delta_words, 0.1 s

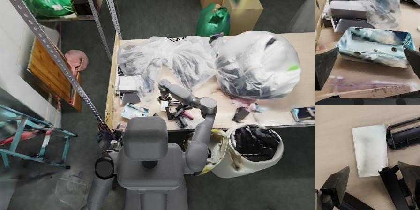R 39 1270 762, 1 100 9, 99 0 -11, 72. L -270 1204 538, 16 27 95, 99 -1 -16, 88. Camera 1339, -2 86 51, 100 2 0

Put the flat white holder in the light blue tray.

R down 7 away 1 tipaway 0 close 1 L right 0
